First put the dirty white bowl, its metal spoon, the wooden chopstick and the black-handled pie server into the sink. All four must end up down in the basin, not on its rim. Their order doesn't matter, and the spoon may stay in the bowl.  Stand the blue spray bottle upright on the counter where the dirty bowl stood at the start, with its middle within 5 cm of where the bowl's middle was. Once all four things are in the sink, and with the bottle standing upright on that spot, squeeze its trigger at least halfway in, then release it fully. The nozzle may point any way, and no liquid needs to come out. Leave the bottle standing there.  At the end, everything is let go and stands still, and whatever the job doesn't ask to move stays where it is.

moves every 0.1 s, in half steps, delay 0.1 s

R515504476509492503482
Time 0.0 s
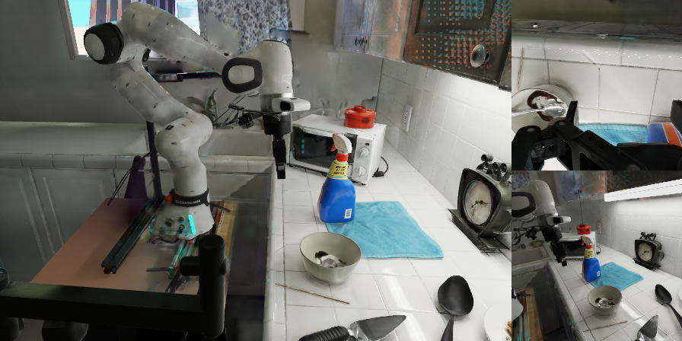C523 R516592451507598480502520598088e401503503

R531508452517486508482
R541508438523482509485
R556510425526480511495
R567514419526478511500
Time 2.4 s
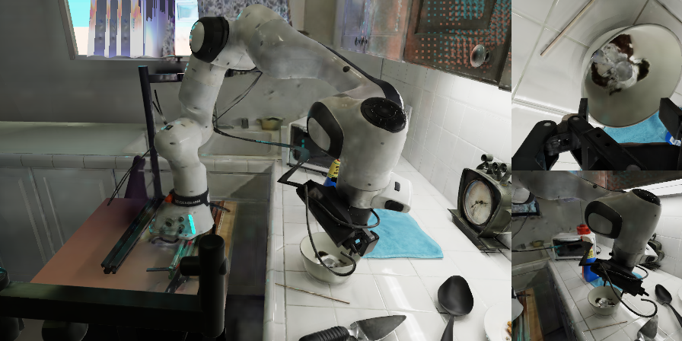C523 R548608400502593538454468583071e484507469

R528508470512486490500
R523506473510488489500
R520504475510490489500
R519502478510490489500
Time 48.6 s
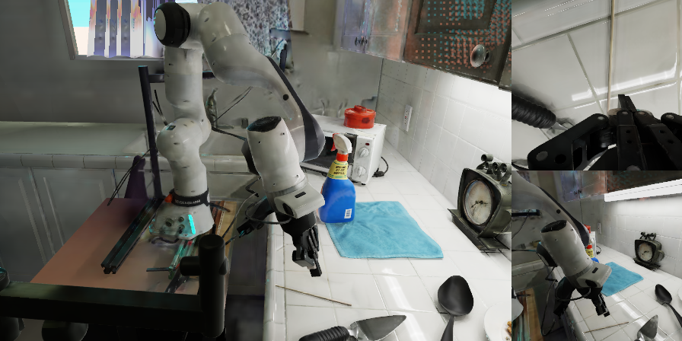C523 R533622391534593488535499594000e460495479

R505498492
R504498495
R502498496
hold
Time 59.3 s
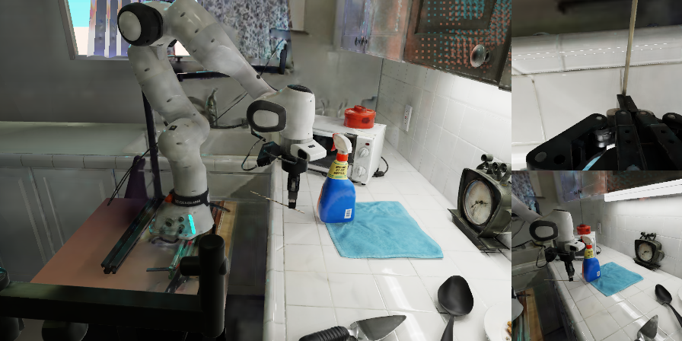C523 R526620465499600501512499599002e429492493

R485488579495494503498
R485490591493494504498
R487490575495496503498
R487492580496494500498
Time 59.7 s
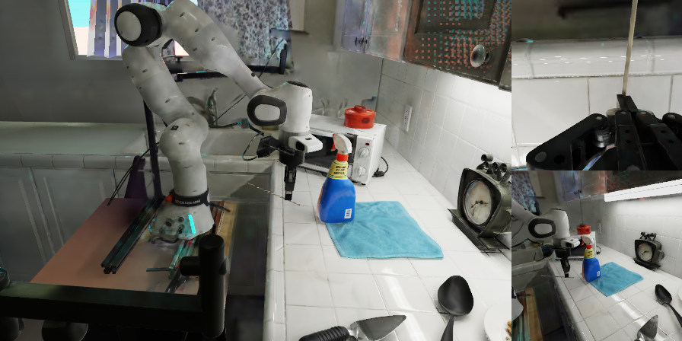C523 R525620477496600498508503600002e425493495

R485492584496494500498
R485492595497492502498
R487492580
R488492584500494500498
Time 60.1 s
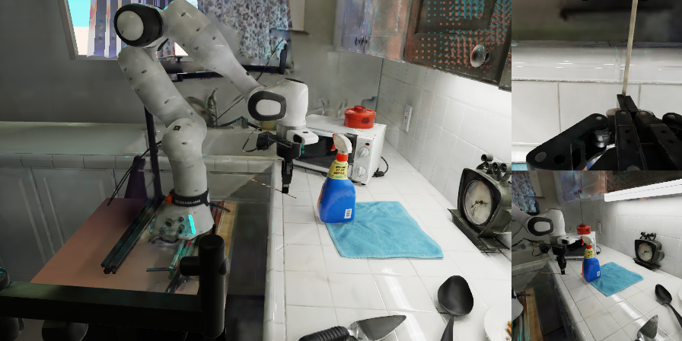C523 R523619488495600493503507600002e422494495

R487494587499494498498
R486494600497492499498
R487494582497494499498
R485496584499494498498
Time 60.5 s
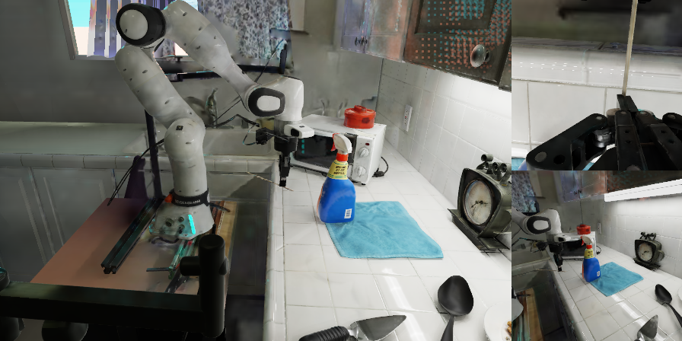C523 R522619502496599490498510599002e421494495

R486498588501492497498
R485498598501490497498
R486498581501492497498
R488500584500492496498
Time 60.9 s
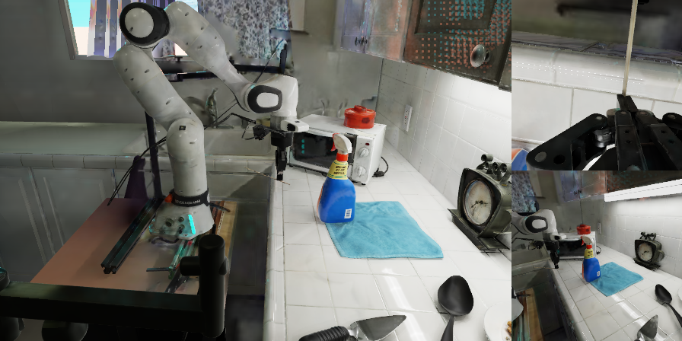C523 R520619512497599488493512599002e420494495

R488500589501490494498
R487502601502488492498
R492502586503490491498
R494502590505490490498
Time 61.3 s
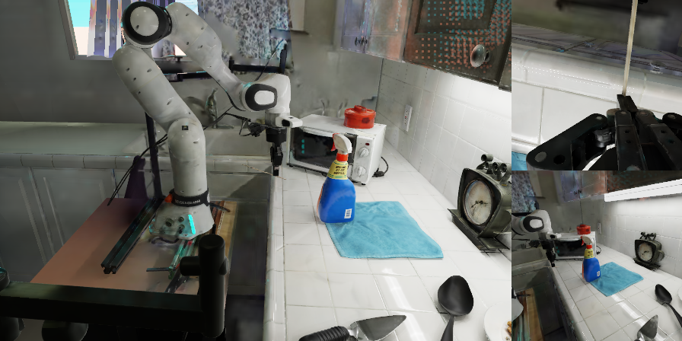C523 R517619525501599485486515598002e419495495

R492504594507488488498
R489508605507486488498
R490508588506490491498
R488512589506488491498
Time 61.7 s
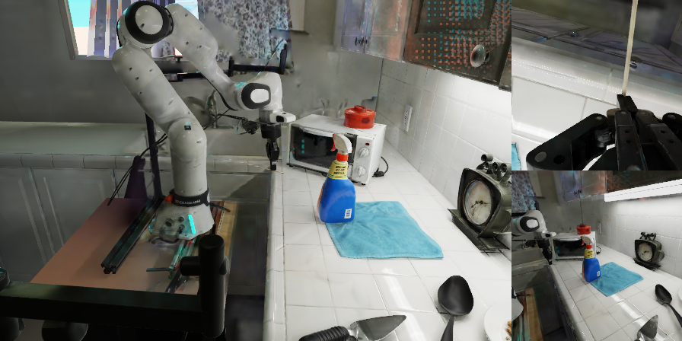C523 R516619535507599486481515597002e419495495

R488514596508488490498
R486516607508486487498
R486514592509488492498
R487514594511488491498
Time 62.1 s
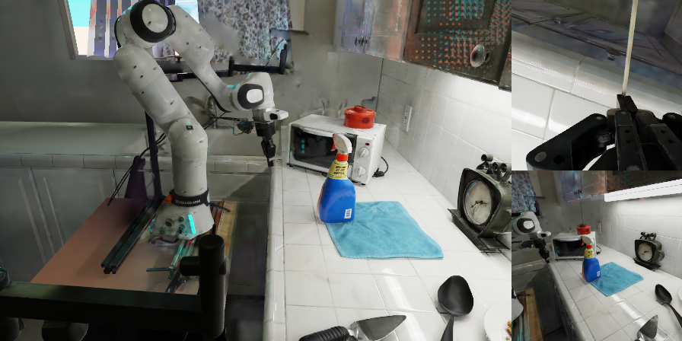C523 R513620547516598488474516595002e420495496

R490512599512486490498
R491512611512484490498
R492512594510488493498
R498512597511486495498
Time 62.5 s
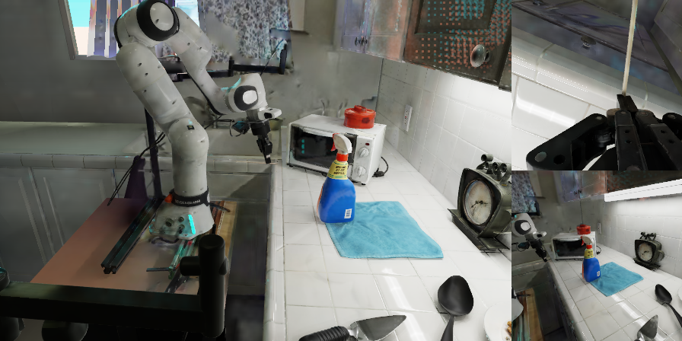C523 R512621558522597492469515594002e421494498

R506512601513486494498
R511512612513484491498
R508514593511488495498
R518512593512488497498
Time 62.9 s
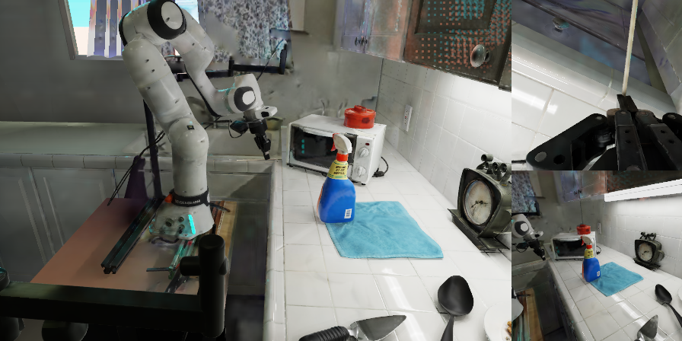C523 R512621572528596499462512592002e426493502

R527508597512488497498
R534506607512488497498
R528506591512490500498
R530504595512490504498
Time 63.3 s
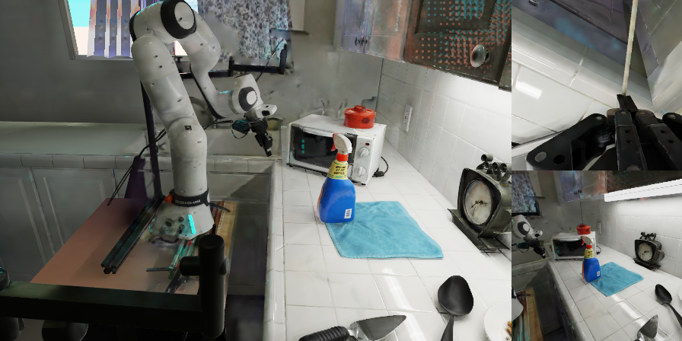C523 R515621582532595504456511589003e433492506

R535502599513490506498
R542498609513490506498
R535500594513492506498
R537500598516490506498
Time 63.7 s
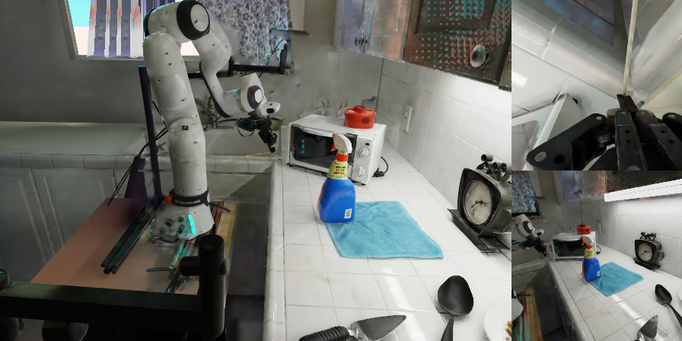C523 R520620593532594509452508587003e443492510

R539500601517490508498
R544498608519488507498
R535500594517490508498
R534500597520490506498
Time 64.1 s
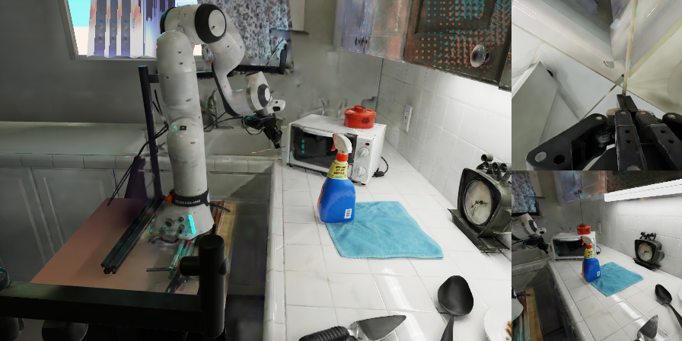C523 R525619602532594514448505585002e454493512

R534498604522488505498
R536494608525486505498
R532496594522488505498
R525498586520490506498
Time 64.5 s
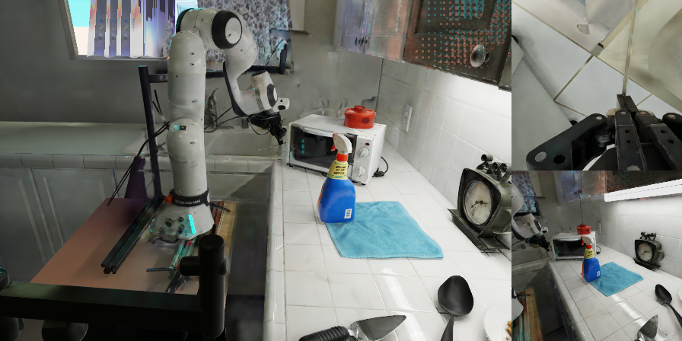C523 R530618614531592523443499582003e465496513

R517498582520490506498
R510498577520490506498
R508496571518492505498
R509498561515492505498
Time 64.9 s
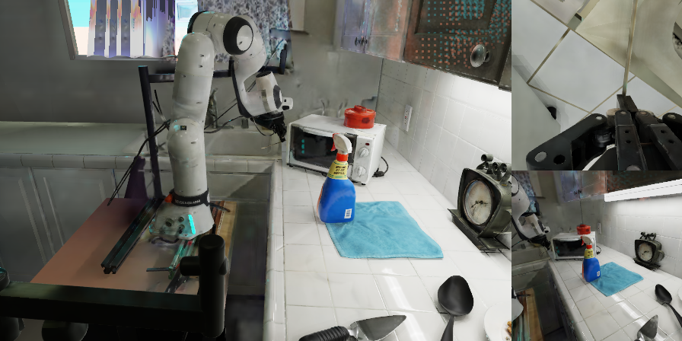C523 R533618623528591532438492578003e473499514

R509496554514494503498
R507496548514494503498e527516516
R508496545512494504498
R506496542511494502498
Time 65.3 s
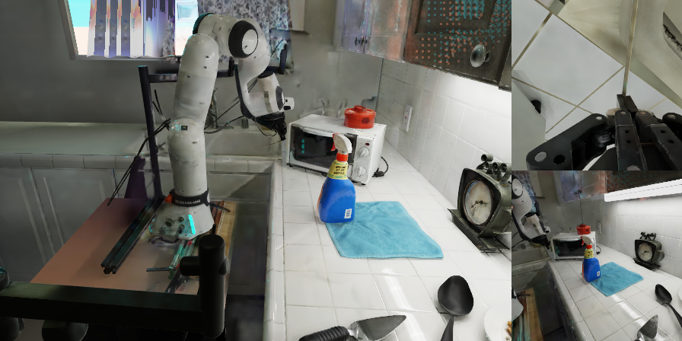C523 R534618627527589535437489577003e476500516

R506496542511494502498
R505496537509494503498
R505498530509494503498
R505498526507496503498
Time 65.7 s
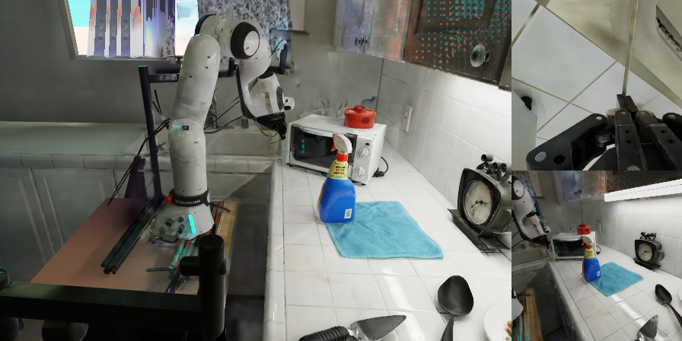C523 R534617630527589537436487576003e477501516

R505498523507496503498
R504498521507496503498
R504498521507496503498
R504500517506496501498
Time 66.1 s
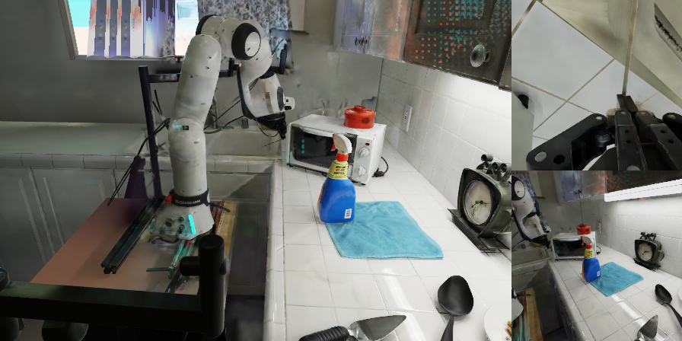C523 R534617631526588539435486575003e478502517

R503500512
R500500507
hold
hold
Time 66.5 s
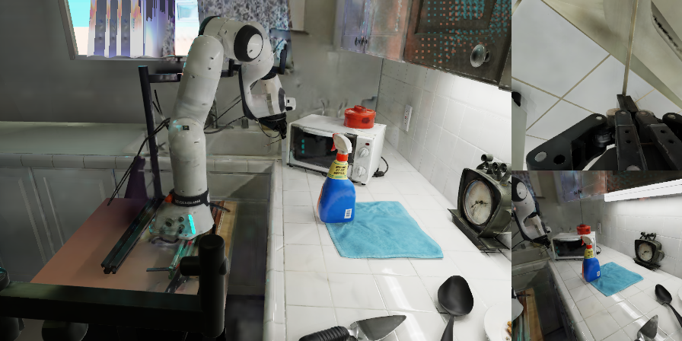C523 R535617633525588541435484574003e480502517

hold
hold
R502498496
R502498496
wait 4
R489500526507496503498
R481504555516490506498
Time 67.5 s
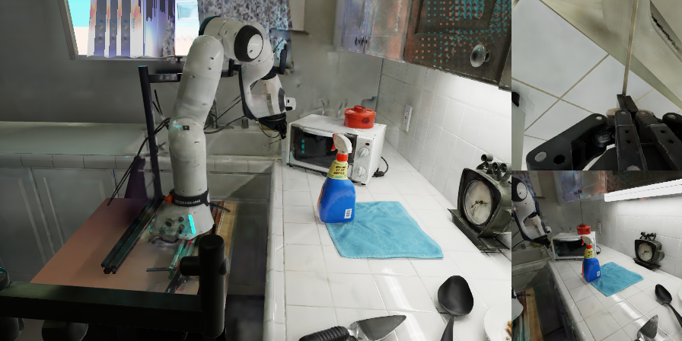C523 R534617633525588541435484574002e480503518

R471508581523486509498
R478514569518488510498
R475522576519486511498
R471524583521484510498
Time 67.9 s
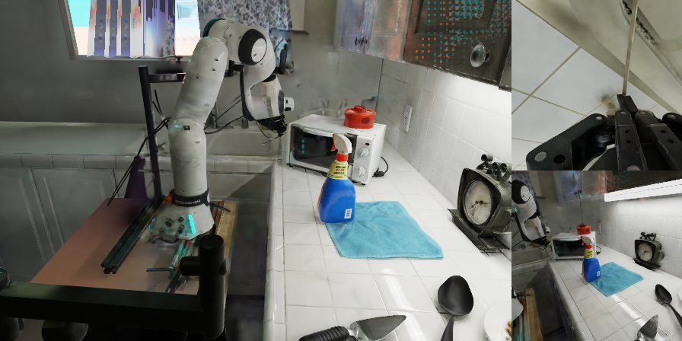C523 R531617641521584550431476569002e483505519

R464524595526482511498
R470522582521484510498
R467524581522482507498
R461522583523480506498
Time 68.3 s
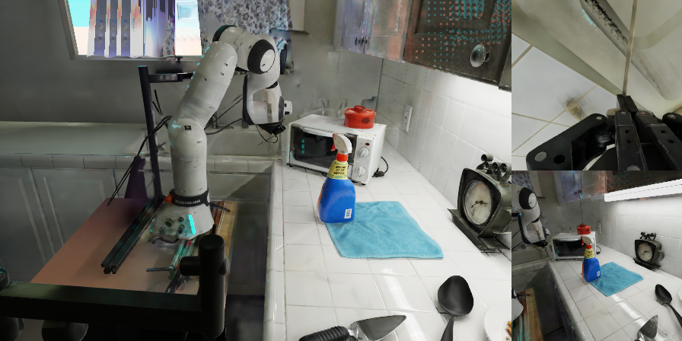C523 R526619652513579560428466560002e490511523

R452522591526478507498
R461520573520482506498
R457520570520480506498
R451518572521478503498
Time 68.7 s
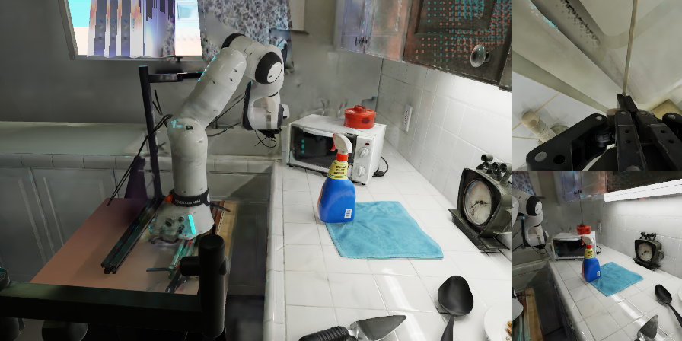C523 R519621662505573568423459549002e496519527

R440516580524474504498
R448512567521478503498
R444516568518478502498
R441516567516476499498
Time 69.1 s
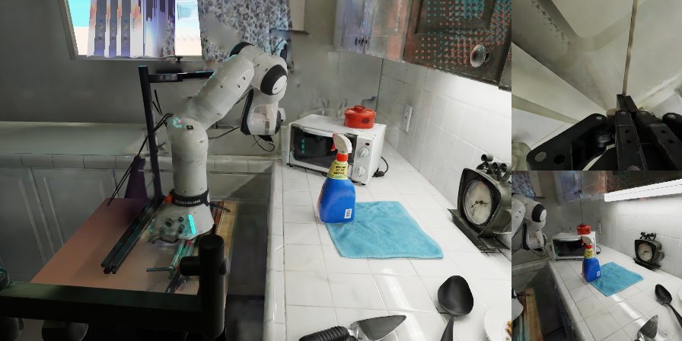C523 R511624670496567574419455537002e501527531

R432518572515474497498
R445512562512478500498
R445522559508480497498
R447532558506480494498
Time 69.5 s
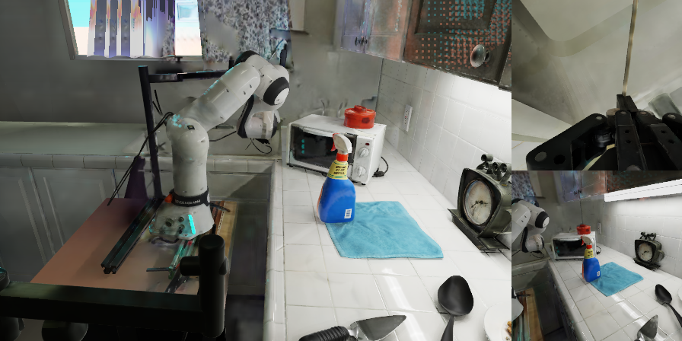C523 R501626678488563577414455524002e504535536

R443542559502478492498
R452538550501482494498
R458546549497482492498
R462556548493482490498e499562539
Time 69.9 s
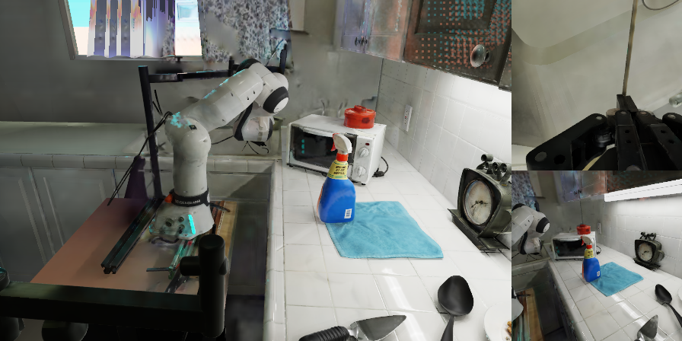C523 R491632684482563576411458515002e505542541

R462566551490482488498
R470554546492486491498
R474560545487486492498
R479572542482484490498
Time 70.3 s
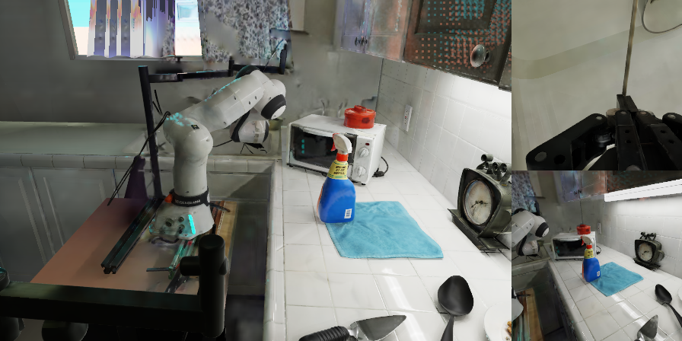C523 R484641689479568571407464507002e504549547

R482582542478482488498
R486588540477480486498
R488594536474482486498
R494588530477484486498
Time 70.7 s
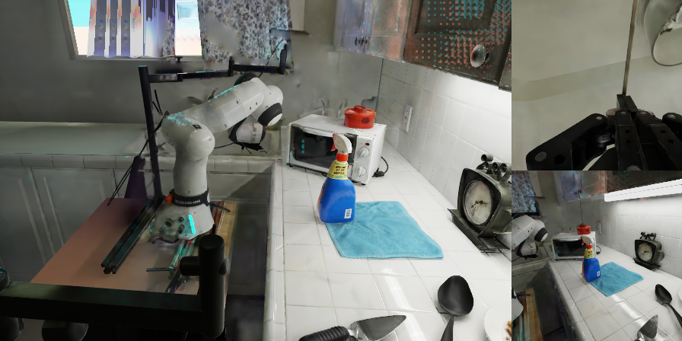C523 R480653693478577560404472501002e501556552

R501590523473486484498
R508590516472486482498
R513582513474488481498
R517574511479492485498
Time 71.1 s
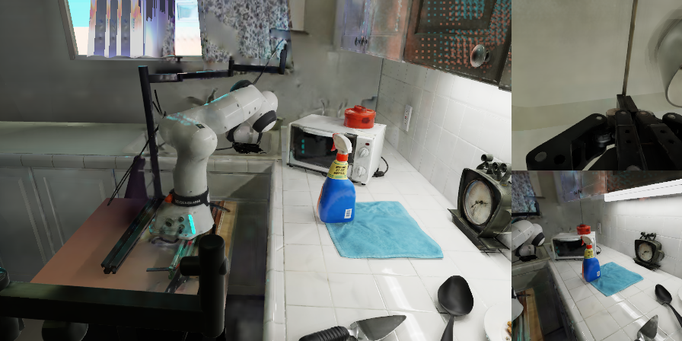C523 R478666694480586546402480494002e496564558

R518564510483496489498
R522556507488500493498
R522550505491502494498
R521544503492502495498
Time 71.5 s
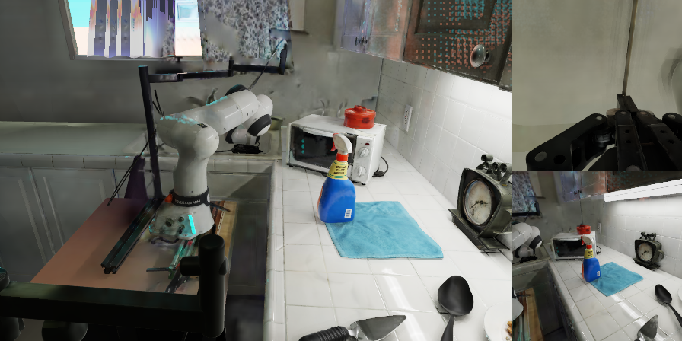C523 R478674695483591539401486491002e492569562

R518538502492502495498
R518528502493502497498
R516526502494502499498
R516526502
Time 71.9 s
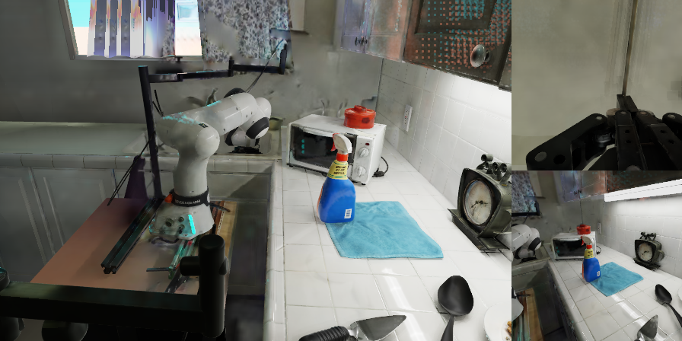C523 R478678695485592537401487490002e490572564

R514530500e487518509
R514528500e487516509
R514522500
R512514504
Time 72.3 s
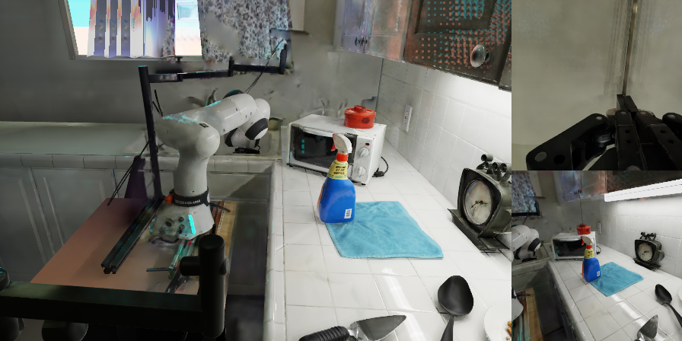C523 R479681695484592536401487490002e489573564

R512510504
R513510501
R513512501
R512510500
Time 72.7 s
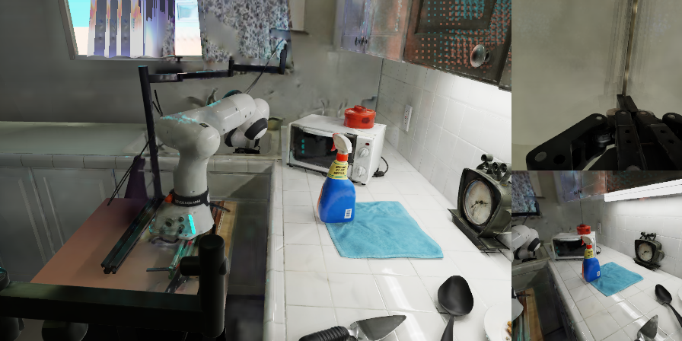C523 R479681695485592536401487491002e488573565

R507508500
R503504501
hold
hold
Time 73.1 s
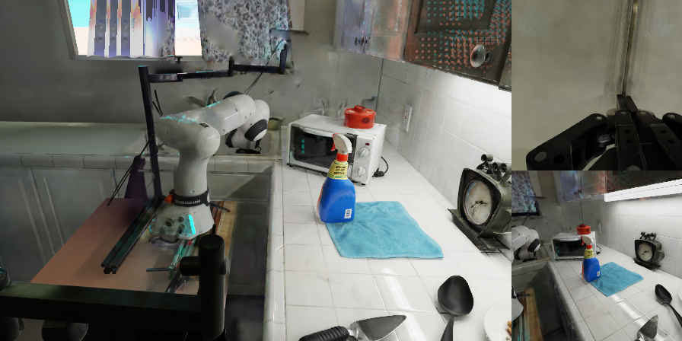C523 R480682695485592536401487492002e488574565

hold
hold
hold
hold
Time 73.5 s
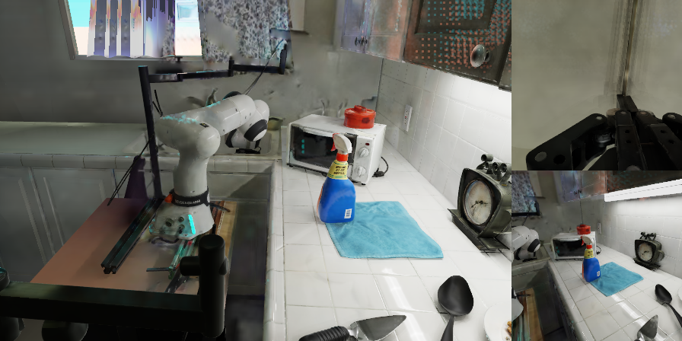C523 R480682695485592536401487492002e488575565

R499500498500500500520
R499498498500500500520
R499498498500500500518
R499498498500500500508
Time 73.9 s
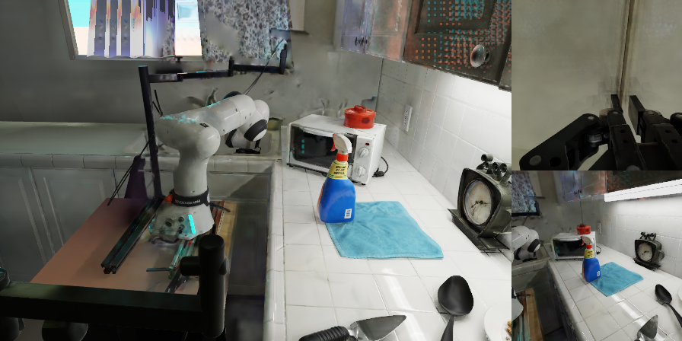C523 R480682695485592536401487492023e488574565

hold
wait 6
R500456500508504505500
R498414501515506509500
R498380501527512516500
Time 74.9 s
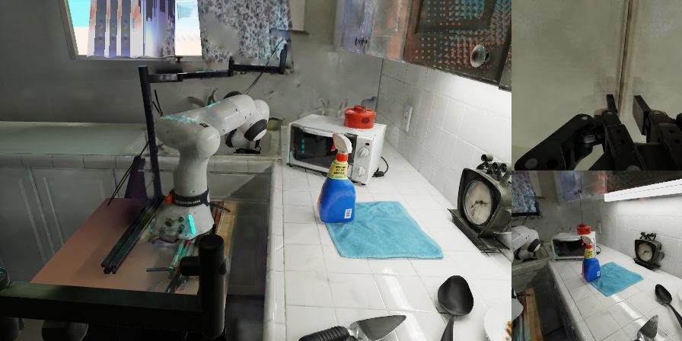C523 R480680696485592537401487492023e489573564

R501364494536516522500
R505358475540518524500
R507356460541518526500
R516356440541518523500
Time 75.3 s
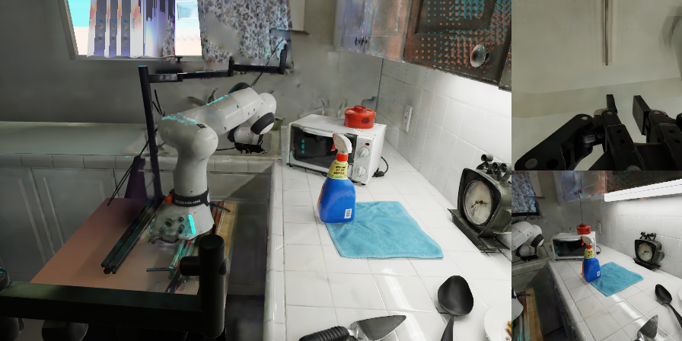C523 R482659699479579558403476497023e497563557

R522354424539518520500
R537360409532516513500
R549366399524516508500
R553388401512514504500
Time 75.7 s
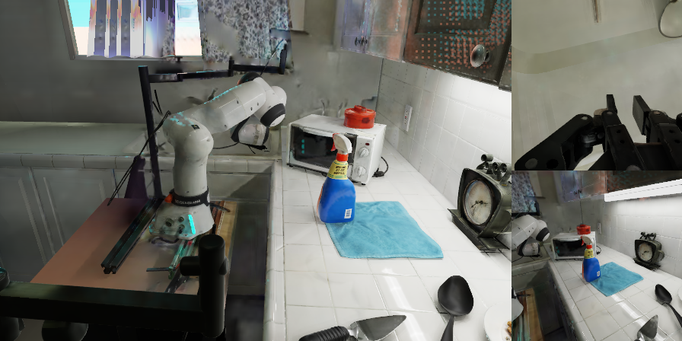C523 R488642692479566572405469501023e505553547

R552410407506514501500
R547424415503512501500
R530444435502508499500
R530454435499510498500
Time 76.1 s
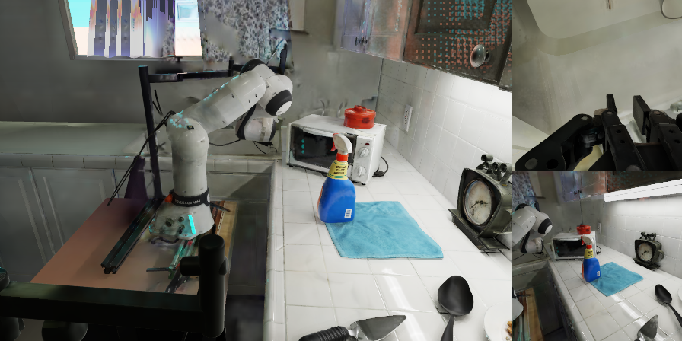C523 R498631680484563576406467507023e508541536

R536460434496514498500
R545460426493518497500
R540464436495516496500
R544468431490518495500
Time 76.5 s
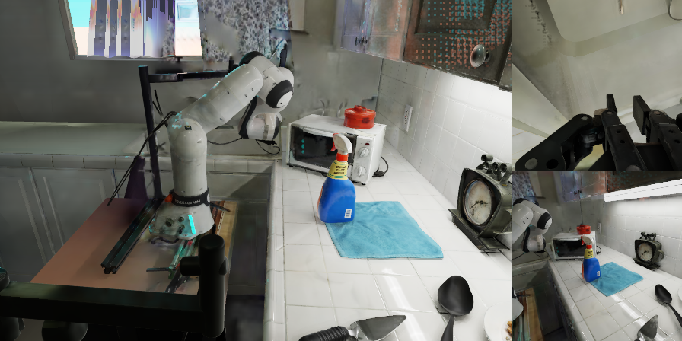C523 R506627670489566574406468515023e507532529

R545472426484520494500
R549476418481522493500
R535478432484518494500
R535482425480520494500
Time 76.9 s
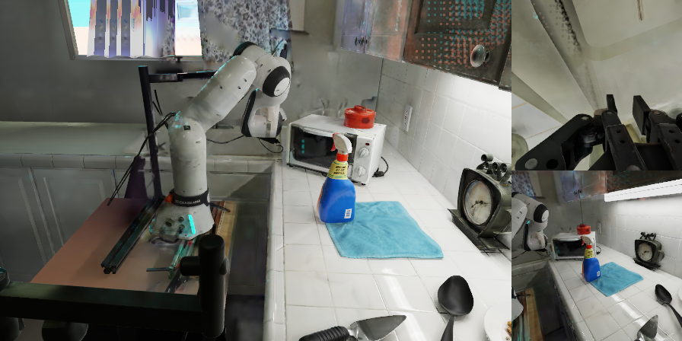C523 R513626661497571570408472525023e502524526

R533486419473522496500
R536488412471522495500
R535488403470522494500
R530488399468522492500e418422472
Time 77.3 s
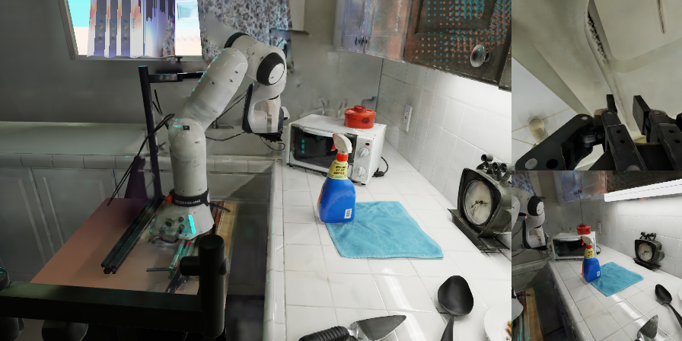C523 R520627650505580560410477538023e496515522

R524488401470522494500e417428475
R515488398468520492500
R511486395467518490500
R510488391467518490500
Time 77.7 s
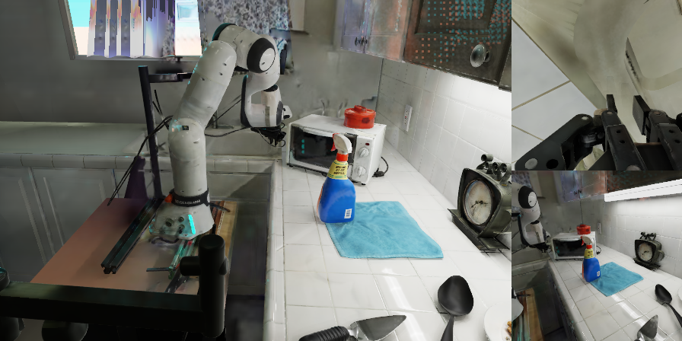C523 R523627638511587548414484549023e488508519

R502488389468520492500
R495488389468520492500
R486486390470520491500
R483484418478514493500
